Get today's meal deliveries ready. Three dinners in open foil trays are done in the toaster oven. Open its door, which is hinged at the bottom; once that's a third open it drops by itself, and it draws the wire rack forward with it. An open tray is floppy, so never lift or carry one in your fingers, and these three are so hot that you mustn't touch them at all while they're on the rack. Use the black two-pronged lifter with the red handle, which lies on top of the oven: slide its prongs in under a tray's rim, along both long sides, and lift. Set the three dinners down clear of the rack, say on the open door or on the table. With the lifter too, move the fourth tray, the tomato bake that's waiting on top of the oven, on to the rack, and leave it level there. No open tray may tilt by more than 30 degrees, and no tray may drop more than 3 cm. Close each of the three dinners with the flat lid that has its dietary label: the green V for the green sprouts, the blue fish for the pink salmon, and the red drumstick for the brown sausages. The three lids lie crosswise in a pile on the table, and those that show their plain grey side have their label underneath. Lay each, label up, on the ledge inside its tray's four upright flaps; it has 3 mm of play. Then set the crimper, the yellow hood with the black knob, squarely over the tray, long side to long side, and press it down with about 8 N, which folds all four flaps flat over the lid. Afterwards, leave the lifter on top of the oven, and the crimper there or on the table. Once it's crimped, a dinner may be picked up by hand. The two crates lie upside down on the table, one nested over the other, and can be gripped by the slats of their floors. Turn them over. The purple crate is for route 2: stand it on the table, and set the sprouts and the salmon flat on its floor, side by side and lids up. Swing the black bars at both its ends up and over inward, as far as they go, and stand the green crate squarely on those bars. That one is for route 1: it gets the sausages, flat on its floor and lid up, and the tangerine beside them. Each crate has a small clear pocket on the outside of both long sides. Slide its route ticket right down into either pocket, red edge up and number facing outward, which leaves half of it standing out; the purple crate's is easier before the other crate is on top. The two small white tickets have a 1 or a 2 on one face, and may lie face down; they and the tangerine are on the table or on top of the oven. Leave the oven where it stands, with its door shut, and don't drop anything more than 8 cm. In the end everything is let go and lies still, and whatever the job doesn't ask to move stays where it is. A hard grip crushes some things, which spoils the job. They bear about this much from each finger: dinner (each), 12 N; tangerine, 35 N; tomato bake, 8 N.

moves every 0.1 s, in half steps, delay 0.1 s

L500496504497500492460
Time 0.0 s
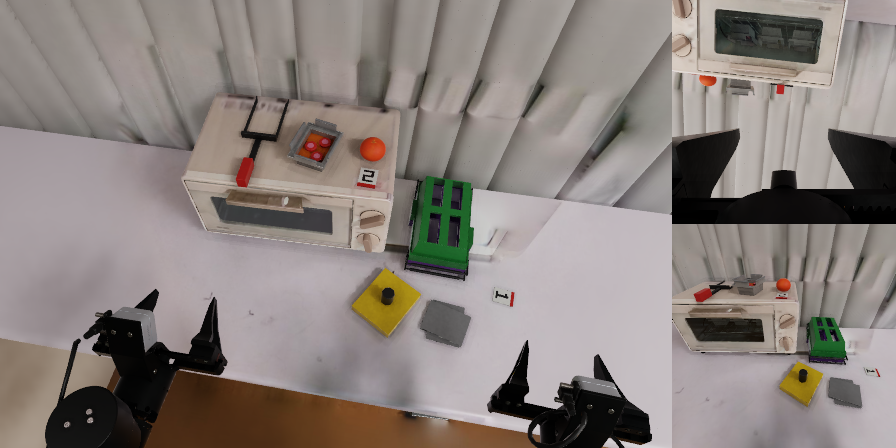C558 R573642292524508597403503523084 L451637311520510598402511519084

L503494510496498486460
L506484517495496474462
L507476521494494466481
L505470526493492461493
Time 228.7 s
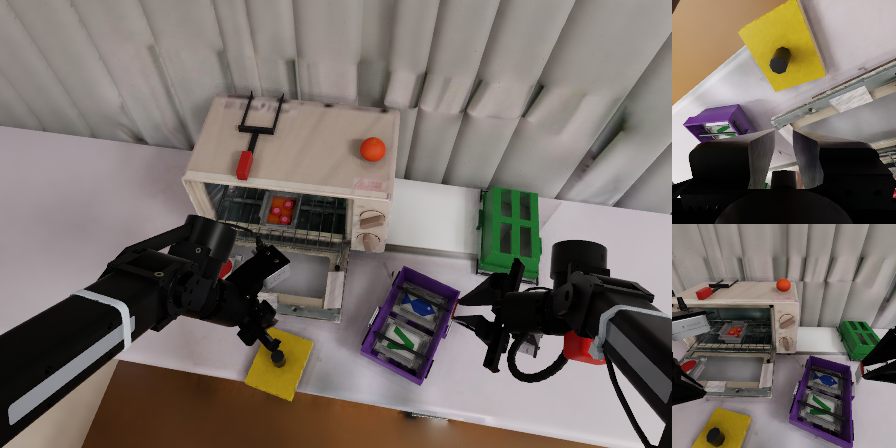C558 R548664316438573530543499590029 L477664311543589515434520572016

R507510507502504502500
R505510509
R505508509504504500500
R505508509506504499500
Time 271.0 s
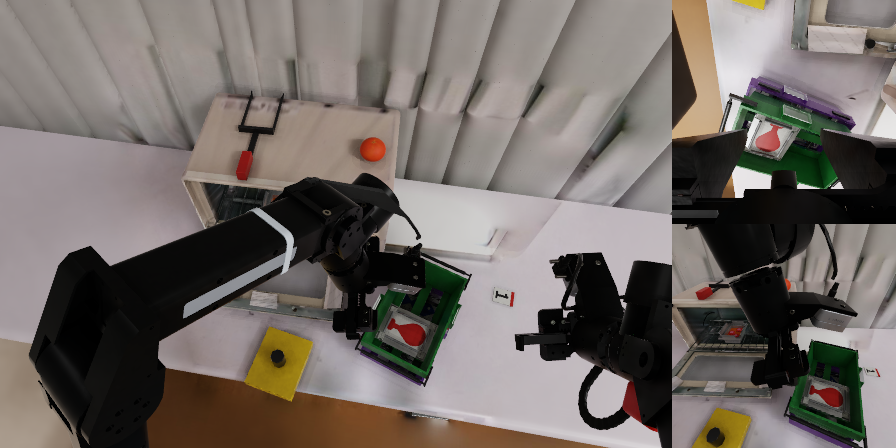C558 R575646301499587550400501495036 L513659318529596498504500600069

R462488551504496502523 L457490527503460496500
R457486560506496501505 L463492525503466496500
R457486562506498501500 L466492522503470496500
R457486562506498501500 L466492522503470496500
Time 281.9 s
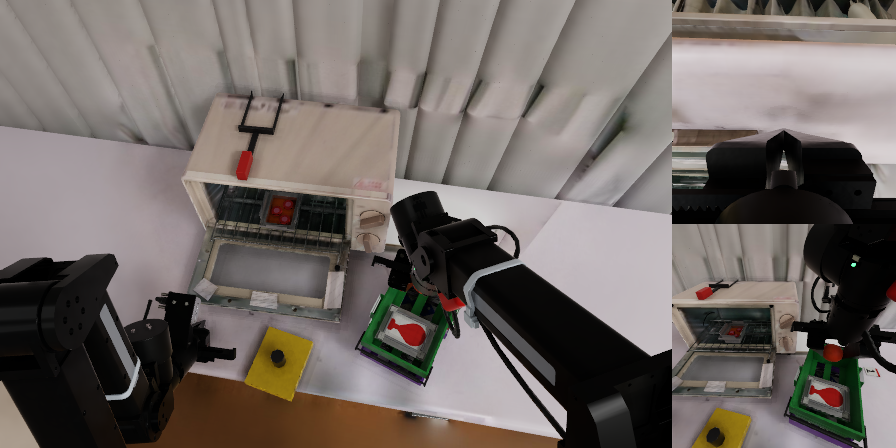C558 R537668325511595529406501535038 L441693321511567574401501514000

R506536501
R506530499
R506522499
R506518499
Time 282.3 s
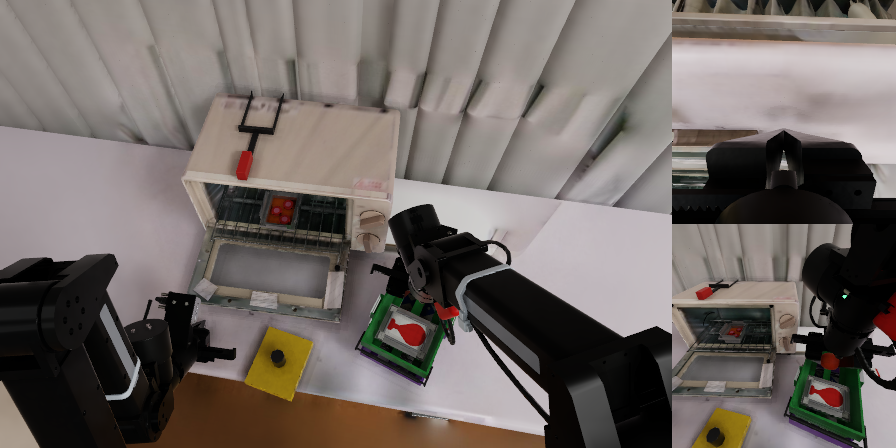C558 R537674325511595529406501535038 L441693321511567574401501514000

R508516499
R508516497
R507516495
R508516497
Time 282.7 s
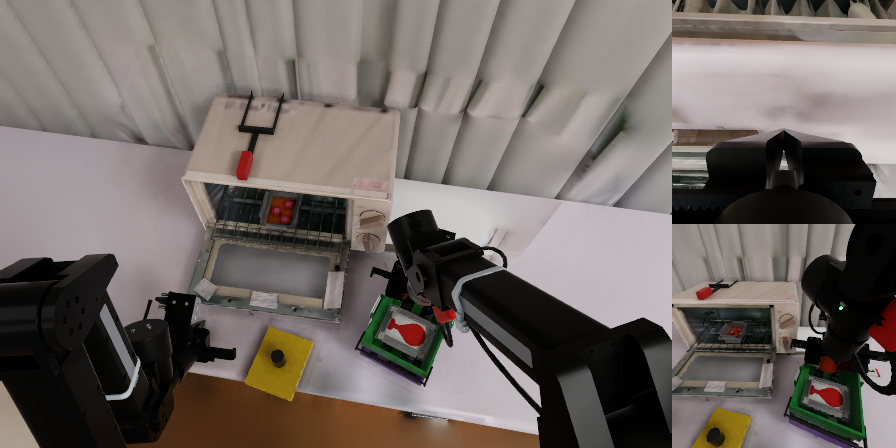C558 R537677325511595529406500535038 L441693321511567574401501514000

R508514497
R508508497
R507502495
R507500495
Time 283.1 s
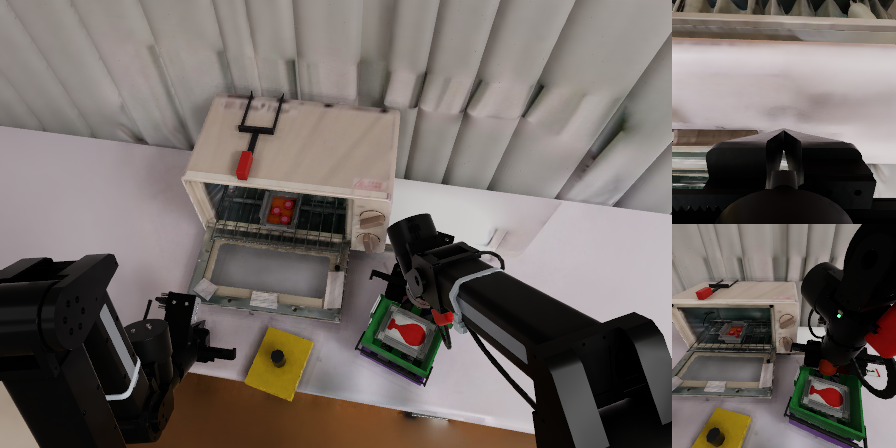C558 R537679325511595529406500535038 L441693321511567574401501514000

R507502495
R506500497
hold
hold
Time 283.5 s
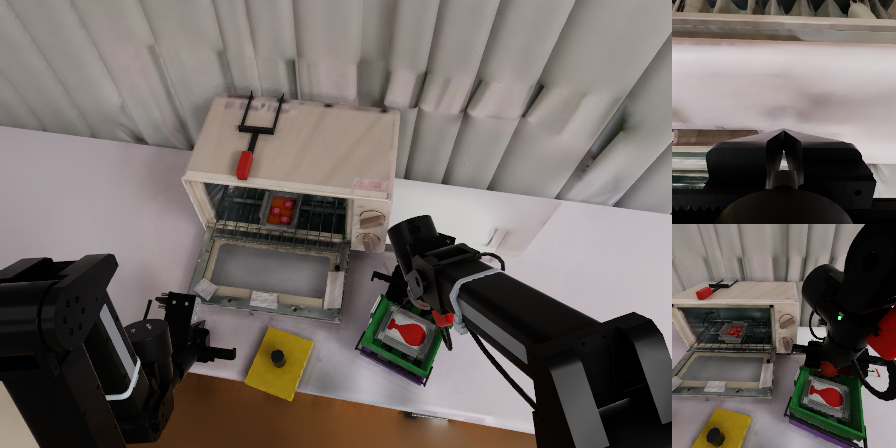C558 R538679325512595529406501535038 L441693321511567574401501514000

hold
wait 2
R500500500500500500516
R500500500500500500516
R500500500500500500510
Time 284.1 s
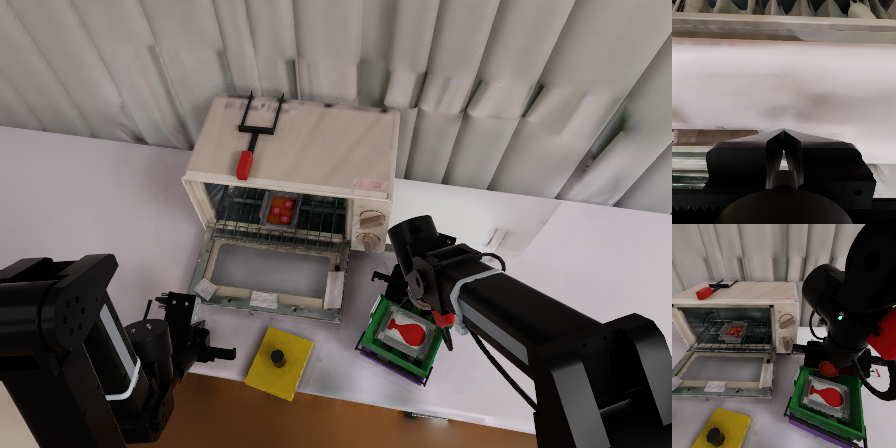C558 R538679325513595529407501536048 L441693321511567574401501514000

hold
hold
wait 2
R500478500
R500456500
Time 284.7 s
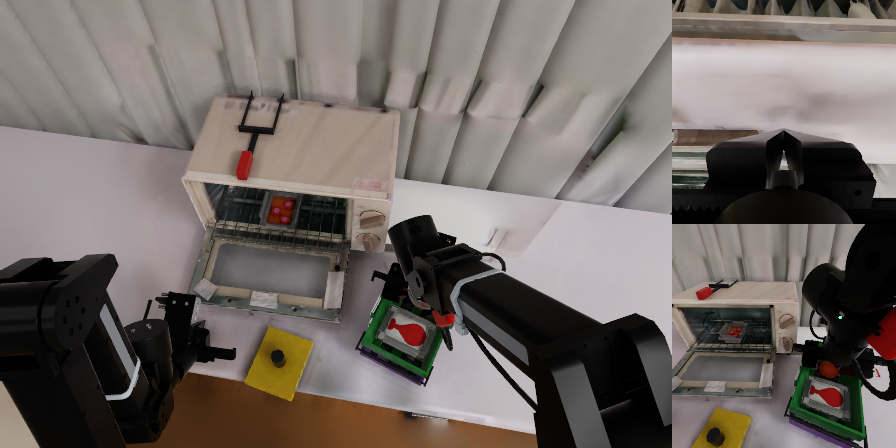C558 R538678325513595529407501536053 L441693321511567574401501514000

R506424503502494502500
R515408504504490502500
R533432504506476503500
R545466505507464505500
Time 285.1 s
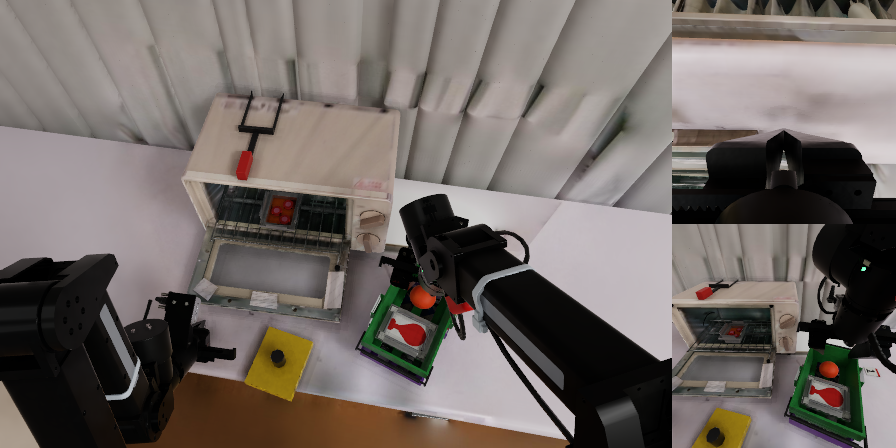C558 R541665325511594532405500533053 L441693321511567574401501514000

R553486508509456507487
R548484514513452507487
R546482517515452506492
R544484517515452506500
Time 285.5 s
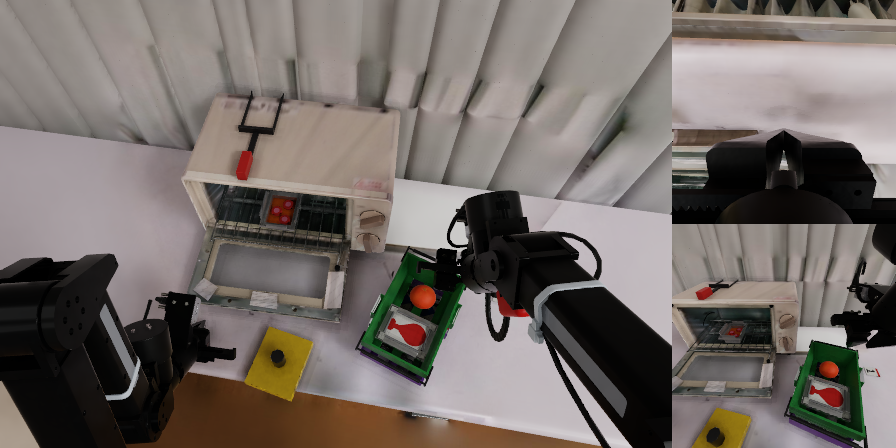C558 R553661326500593538401496510042 L441693321511567574401501514000

R544488515515450508500
R540490515515450508500
R536496514515450508500
R532502514517450506500
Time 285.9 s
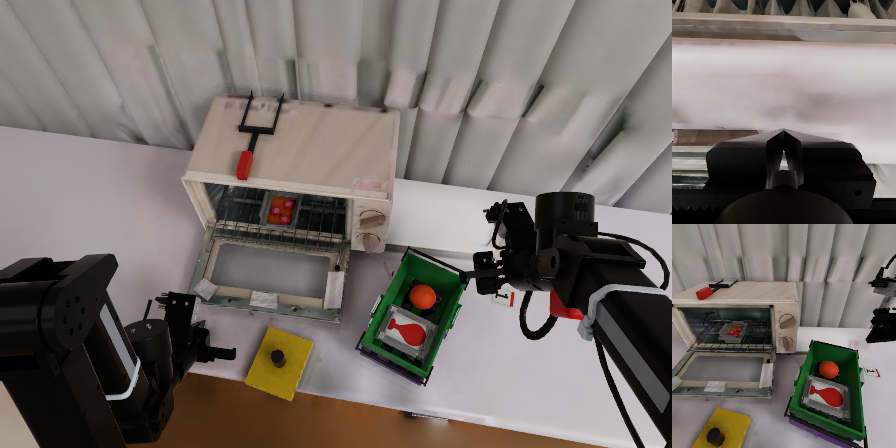C558 R564660327486590542402493484041 L441693321511567574401501514000

R530506513517452508500
R528510513517452508500
R524518511517452508500
R519524510517450508500
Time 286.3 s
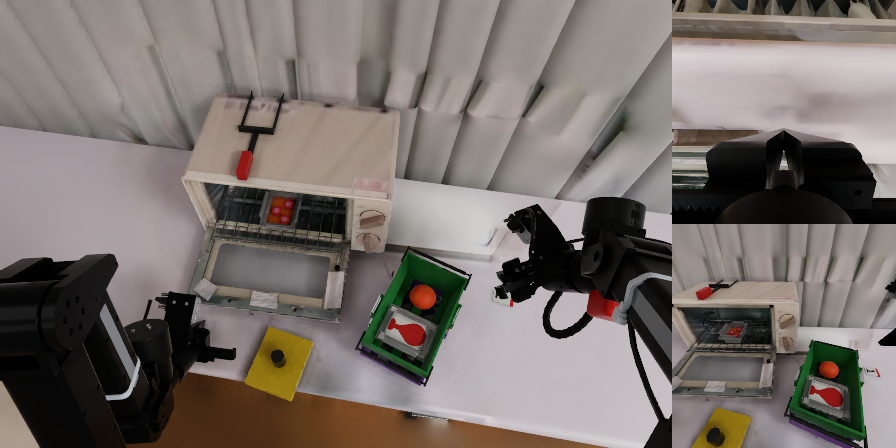C558 R573664329472586543410492458041 L441693321511567574401501514000

R515530508517450510500
R513536509517452510500
R509542507517452510500
R507546505517452510500
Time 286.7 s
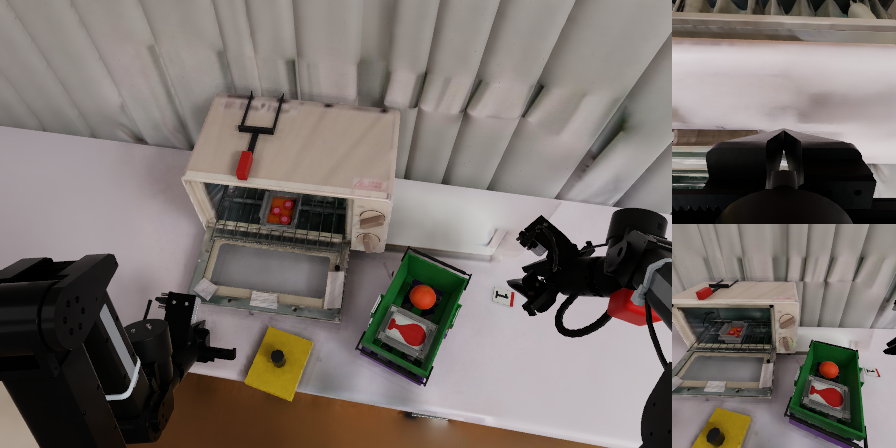C558 R579672330457582539425493434041 L441693321511567574401501514000

R506548503517454510500
R504544502515458510500
R498526502511470511500
R494520503511474511500
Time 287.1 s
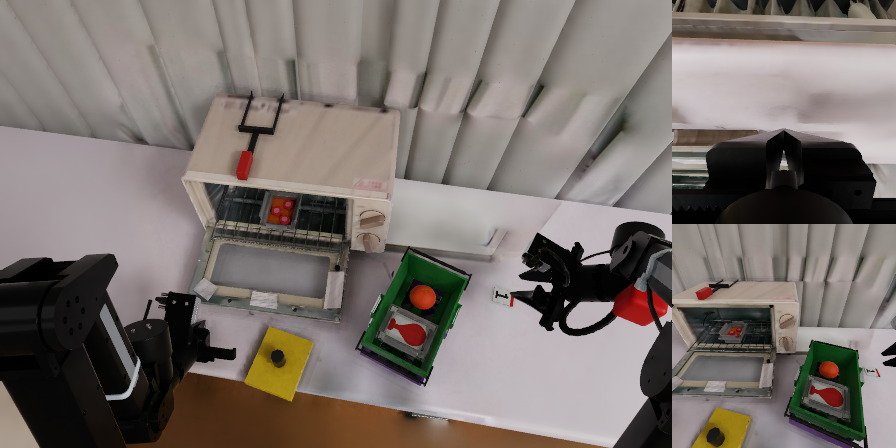C558 R583682330446578532445496417041 L441693321511567574401501514000

R494518503509478511500
R496520500507480509500
R496514500507482509500
R494508501507486509500
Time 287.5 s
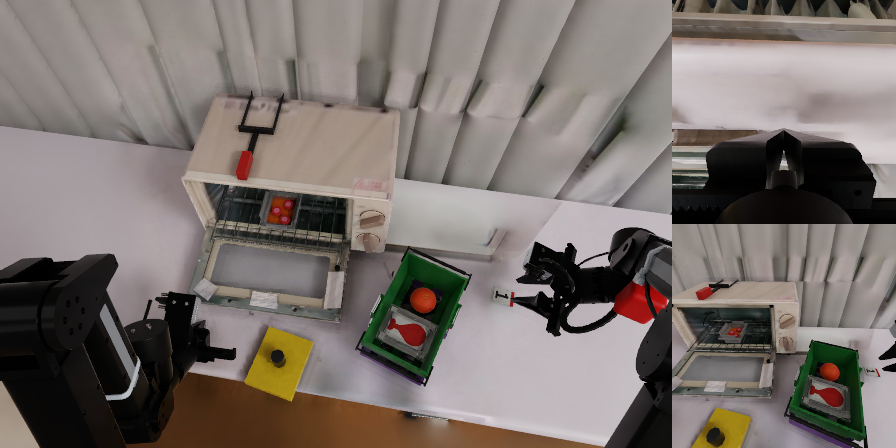C558 R585687331441576527456498410041 L441693321511567574401501514000

R494506501505490509500
R492506501505490509500
R492508501505490509500
R494508501505490509500
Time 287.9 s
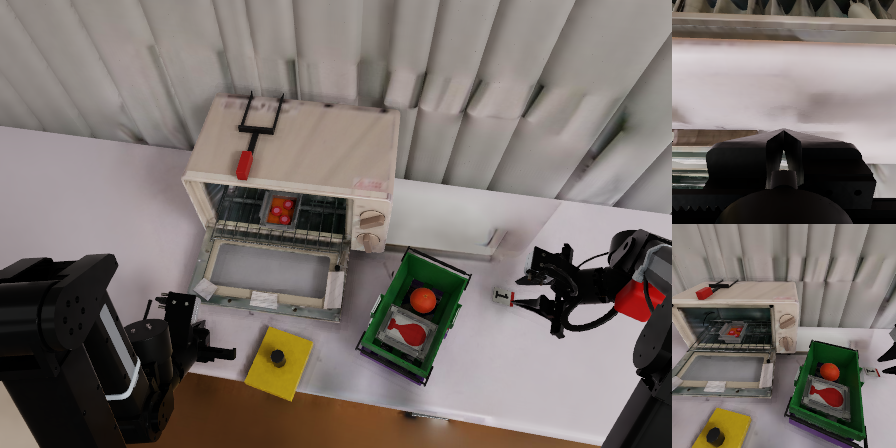C558 R586690331438575525463500407041 L441693321511567574401501514000

R492504501503492510500
R490498501503496510500
R488494501501500510500
R490494501501500508500
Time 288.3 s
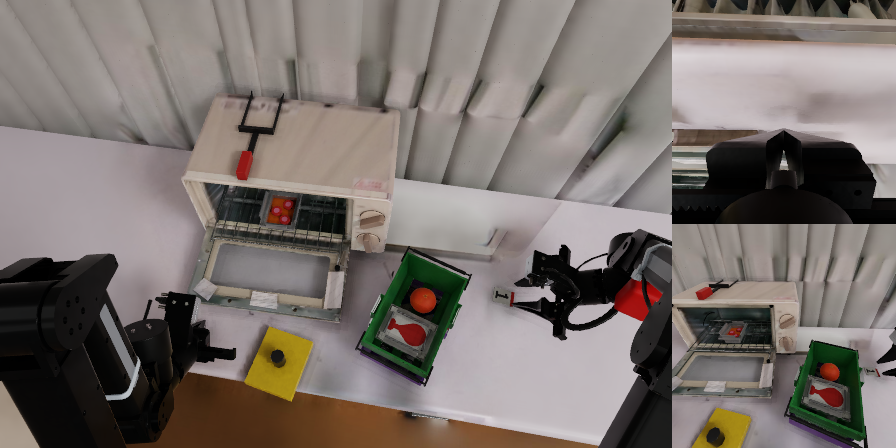C558 R586692331436574523467501405041 L441693321511567574401501514000

R490494501501500508500
R490494501501500508500
R492496501501502506500
R496498500
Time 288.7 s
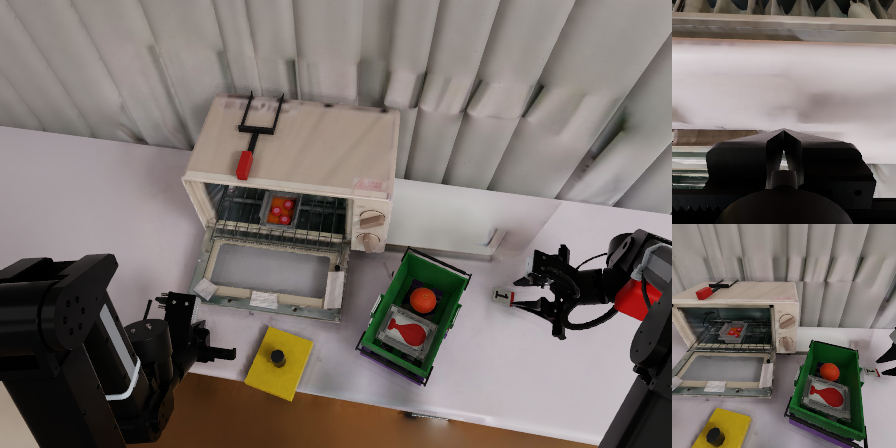C558 R585691331435572523467500405041 L441693321511567574401501514000

hold
hold
hold
R500508500
R500516502
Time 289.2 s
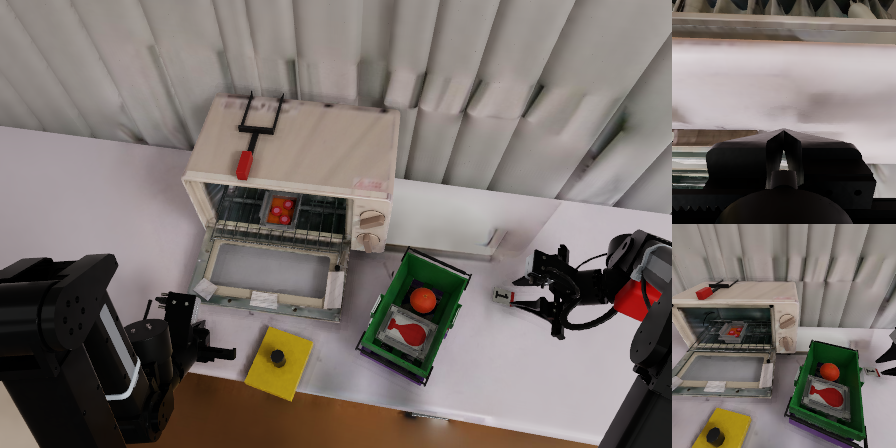C558 R585691331434571523467501406041 L441693321511567574401501514000

R500520502
R500516500
R500512500
R500514500
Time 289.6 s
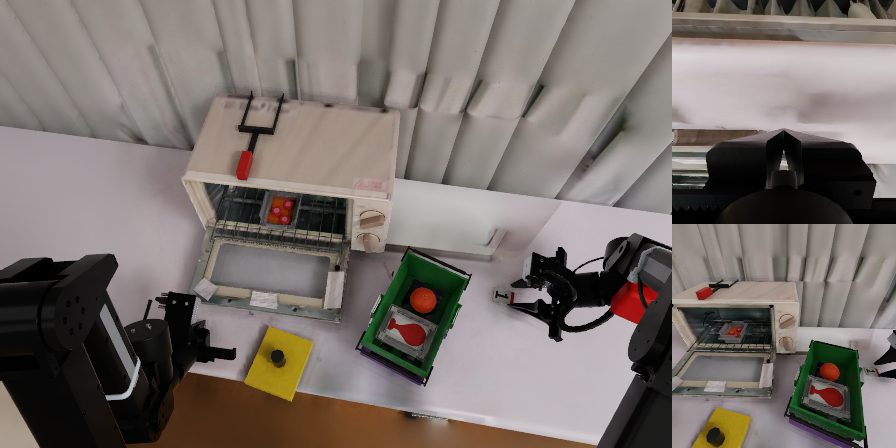C558 R585694331434571524467500406041 L441693321511567574401501514000

R498518500
R498516500
R500510500
R498504498
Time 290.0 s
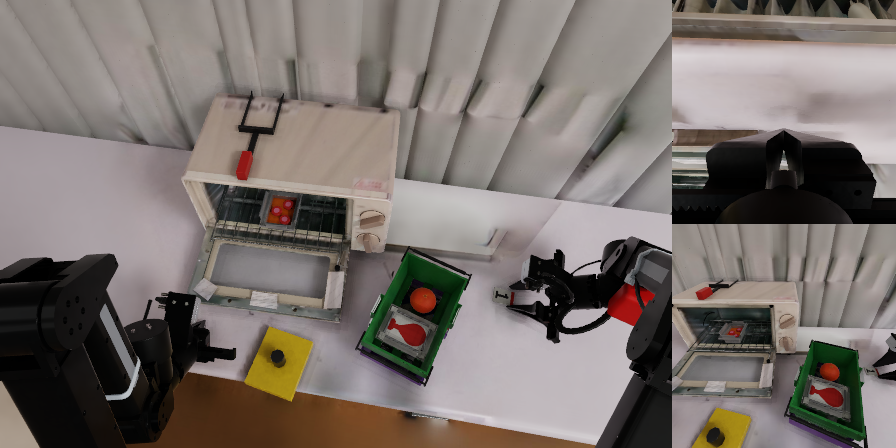C558 R585696331434571524467501406041 L441693321511567574401501514000

hold
hold
hold
hold
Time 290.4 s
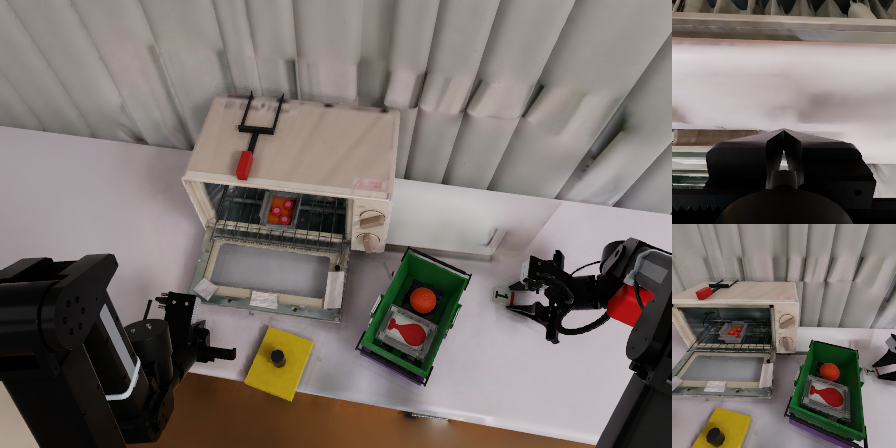C558 R585696331434571524467500406041 L441693321511567574401501514000

R500504500
R500506500
R500506500
R500506500
R500506500
R502506500
R502506498
R502506498
R502504498
R502504498
R502504498
R502504498
hold
R502504500500502500482
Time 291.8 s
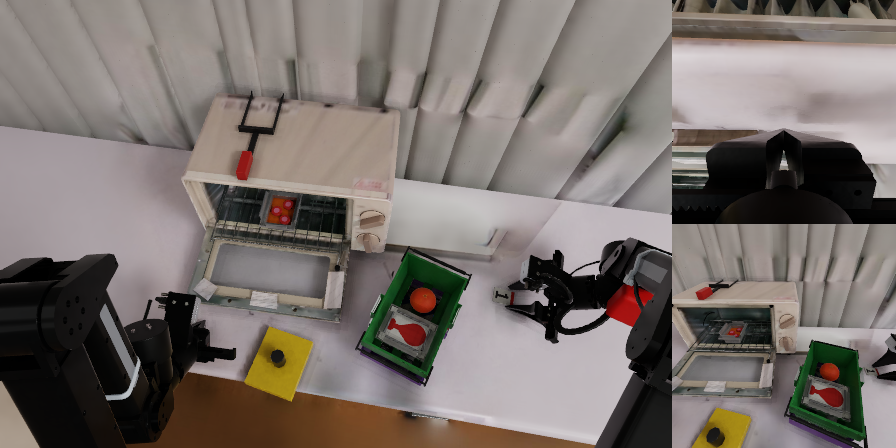C558 R585696332433571524466500406041 L441693321511567574401501514000

R502504500500502500482
R502504498500500498490
R504502498498500498495
R504504498498500498495
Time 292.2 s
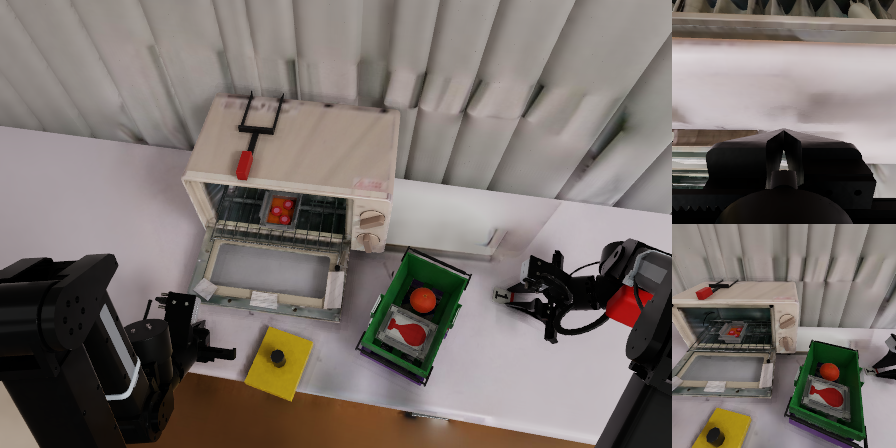C558 R584696332433570525466500406029 L441693321511567574401501514000

R504504498498500498495
R504502500500500496505
R504504500
R504504498
R504504498
R502504498
R504502498
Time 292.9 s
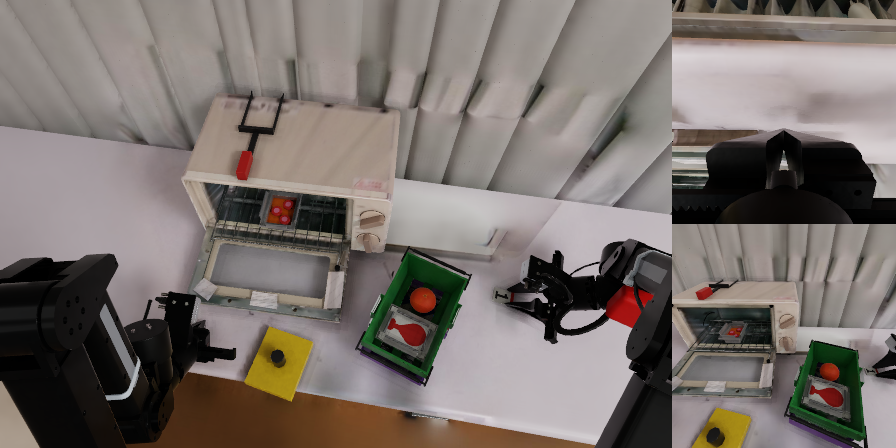C558 R584696332433570525466500406029 L441693321511567574401501514000

R504504498
R502504498
R502480498498502498500
R502456496496502498500
R495446491484514504500
R480440488480528515500
R474446487474534517500
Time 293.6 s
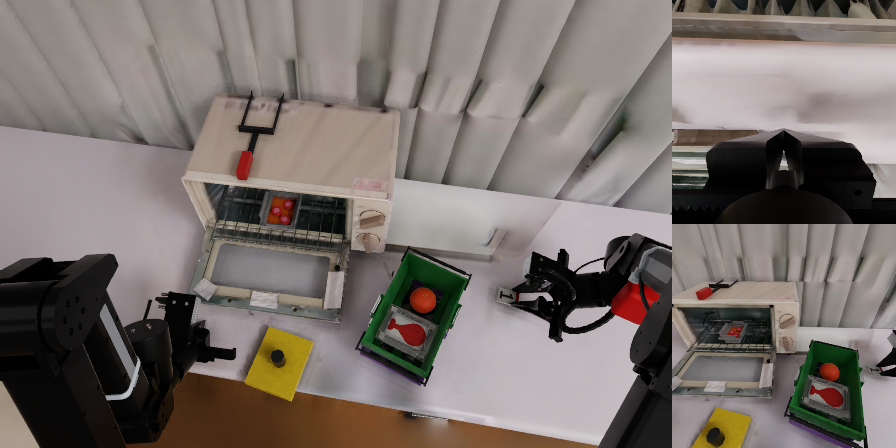C558 R585692330436574523462495408029 L441693321511567574401501514000

R475446491474536517500
R477446491474536517500
R477446491474538517500
R477448491474538517500
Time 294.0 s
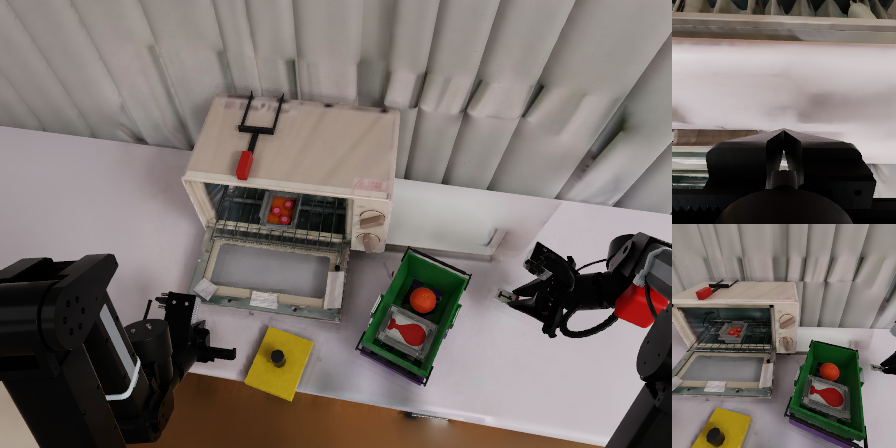C558 R581685326437574523444477420029 L441693321511567574401501514000

R475448491476538517500
R477448491476536517500
R477450493476536517500
R475450493474536517500
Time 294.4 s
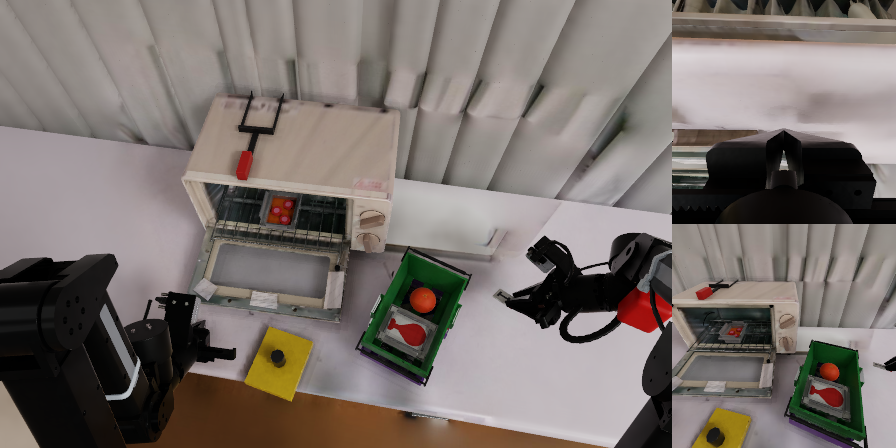C558 R577679322438575524430461440029 L441693321511567574401501514000

R475452493474536517500
R475454493474536519500
R477454491474538519500
R475454491476538519500
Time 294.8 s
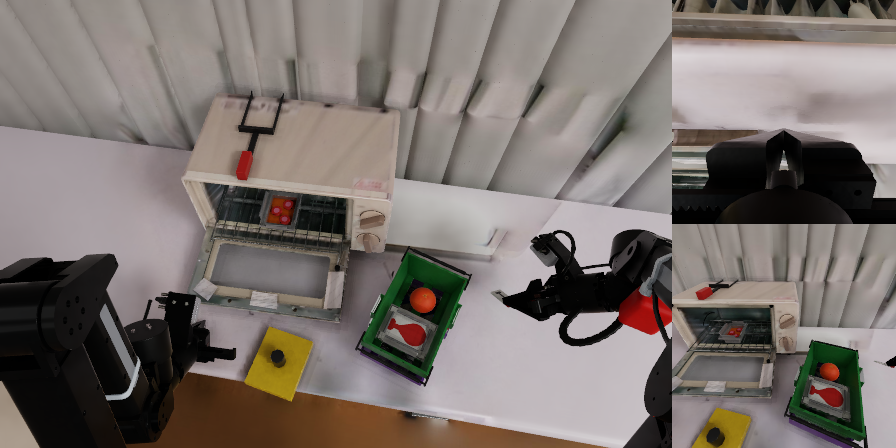C558 R574673320438575524422447466029 L441693321511567574401501514000

R475454493476536517500
R475456497476536519500
R475458497476536519500
R475460495476536519500
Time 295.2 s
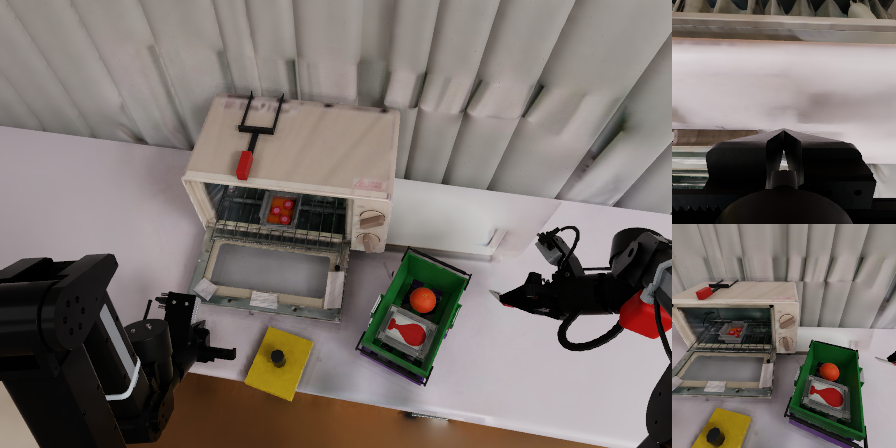C558 R570668318439575524422438494029 L441693321511567574401501514000

R475460495476536519500
R477460495476536519500
R477460497476536519500
R475462497476536519500
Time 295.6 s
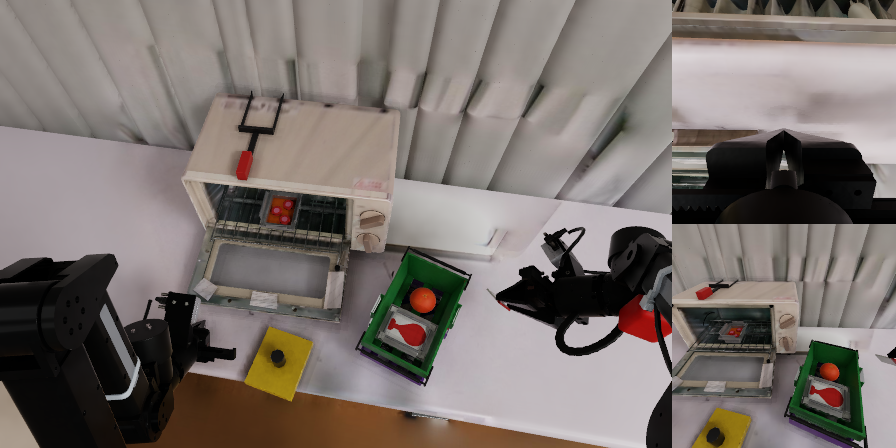C558 R566663316439575525428434522029 L441693321511567574401501514000

R475462495476536519500
R475464495478536519500
R477464497478536519500
R478466499478536519500
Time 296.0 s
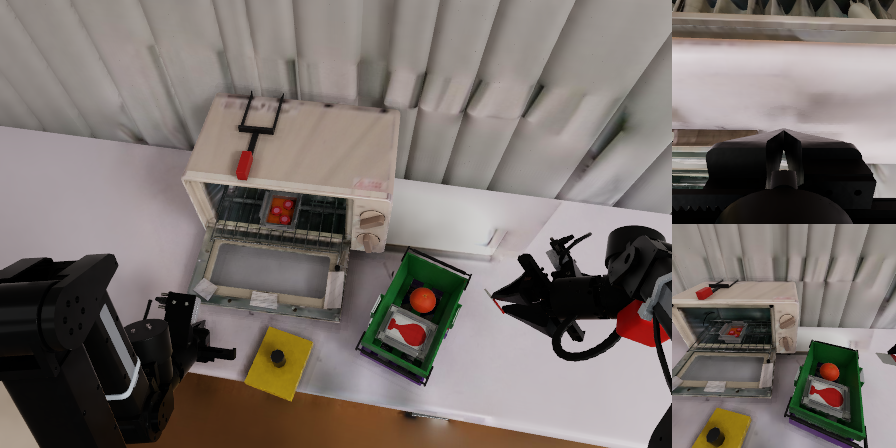C558 R563659315439575526441435548029 L441693321511567574401501514000

R478466499478536519500
R478468499478536519500
R478470501478536521500
R478470501476536521500
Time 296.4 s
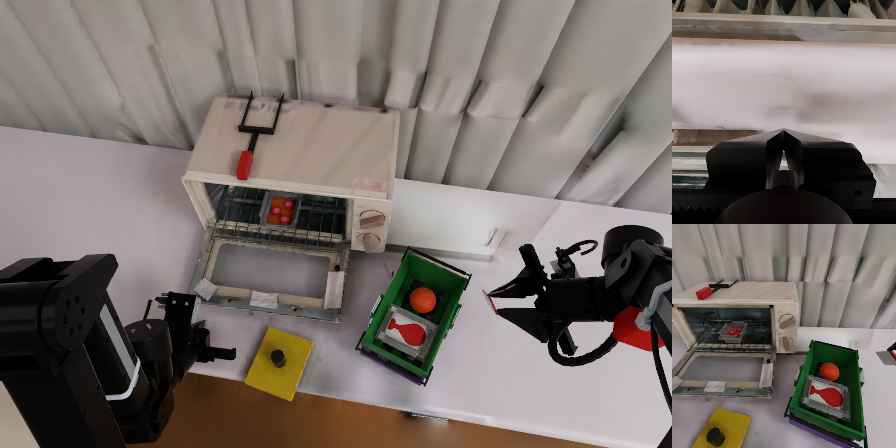C558 R560656314439575527459442570029 L441693321511567574401501514000

R478470501476534521500
R478472501478534521500
R476474499478536521500
R478474501478536521500
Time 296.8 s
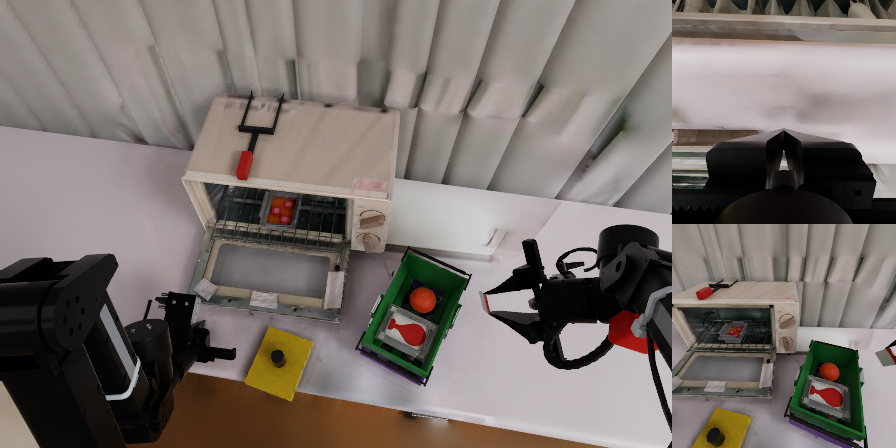C558 R557654314439574528481452586029 L441693321511567574401501514000

R478474503478534521500
R480476502476534521500
R478478503476534521500
R478480503476536521500
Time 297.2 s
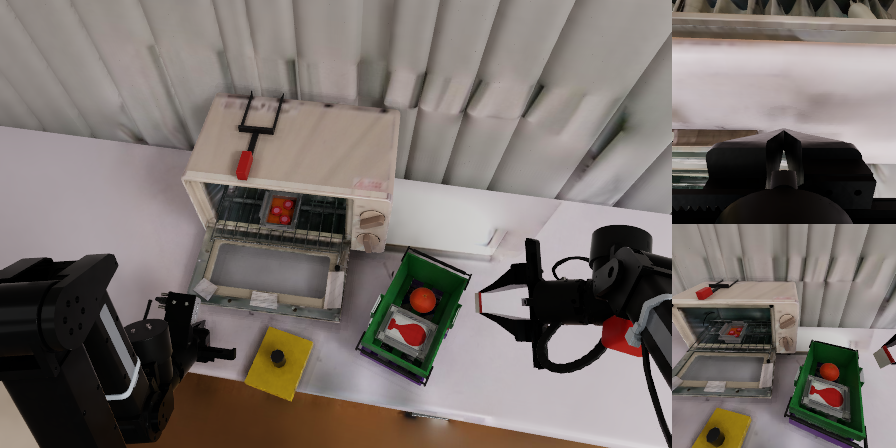C558 R554653315439574529504467594029 L441693321511567574401501514000

R480480502478536521500
R480480504478536521500
R480480504476534521500
R480482504476534521500
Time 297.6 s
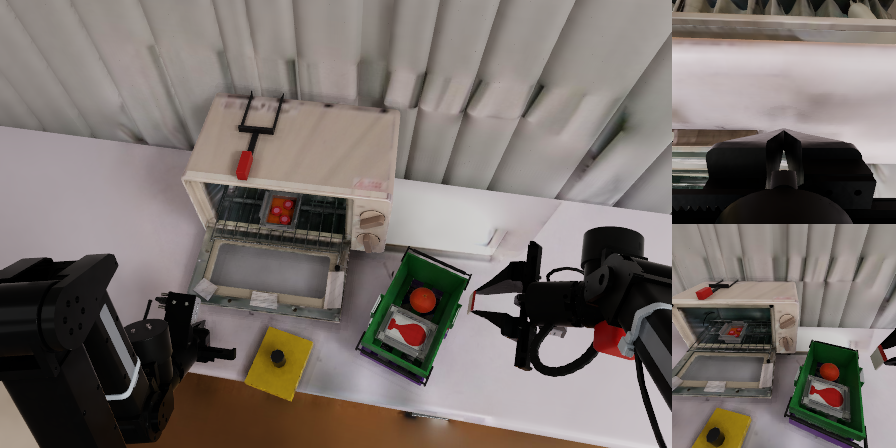C558 R552653315439573531528483595029 L441693321511567574401501514000

R482484502476534521500
R486494502486524516500
R490500501495512511500
R492502503501504506500
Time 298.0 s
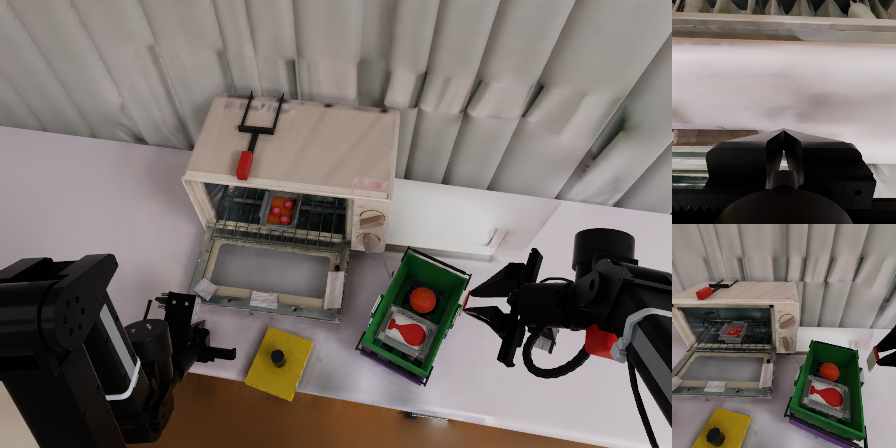C558 R550654316439572532546499589029 L441693321511567574401501514000

R492500503501502506500
R494500503501502506500
R494500501501502506500
R494500501501502506500
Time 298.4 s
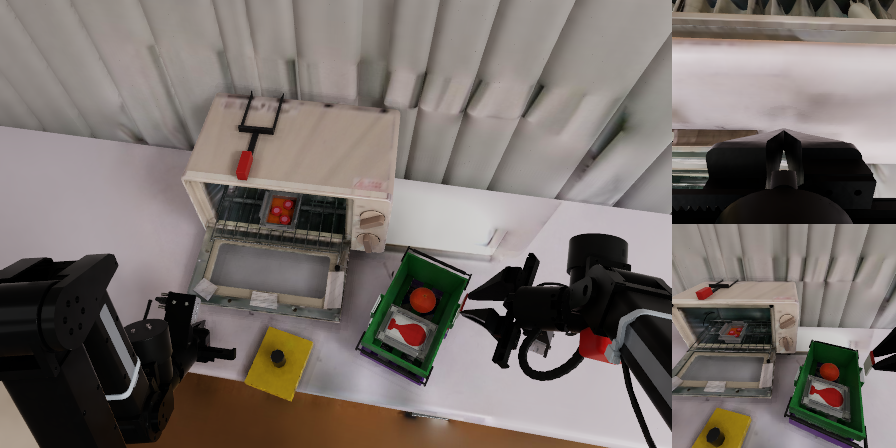C558 R550657316439572532547500588029 L441693321511567574401501514000

R494494501
R494488503
R494486503
R494486501
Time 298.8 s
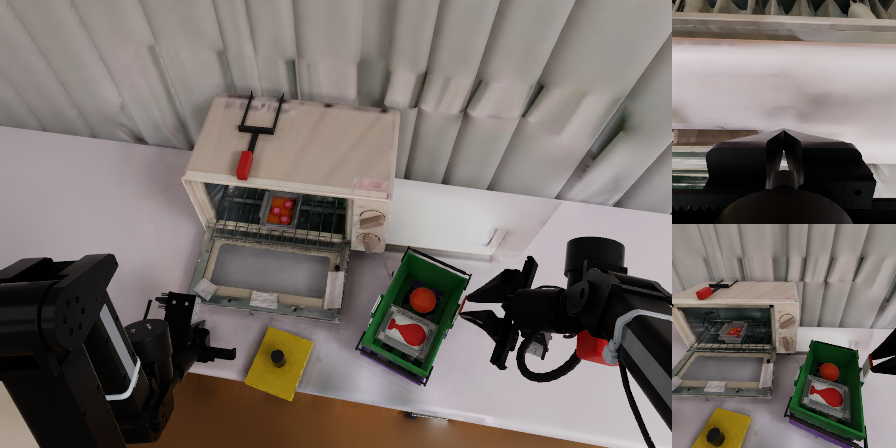C558 R550658316439572532547501588029 L441693321511567574401501514000

R494484501
R494484501
R494486501
R496492500
R498494500
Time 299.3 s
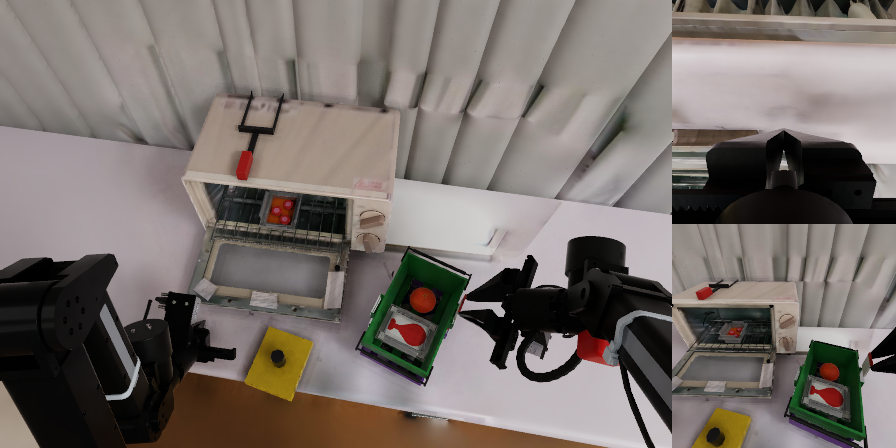C558 R550657316438571533547501588029 L441693321511567574401501514000

R498496500
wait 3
R502506502
R504512502498500498500
R504510502
